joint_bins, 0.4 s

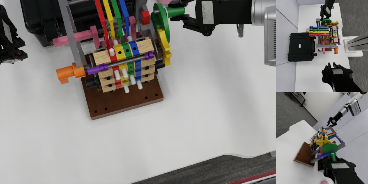R joints 24 95 -109 -51 -50 -53 21, 448 -102 229, 45 82 -37, 64 -1 77, 20. L joints -67 -89 91 55 -59 -106 65, 420 182 284, 2 -17 -99, -100 0 -2, 18. Camera 110 69 822, 32 -9 -94, -27 -96 0

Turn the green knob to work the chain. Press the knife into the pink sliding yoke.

126 131 128 131 128 127 123 30 128 128 128 128 128 128 128 69
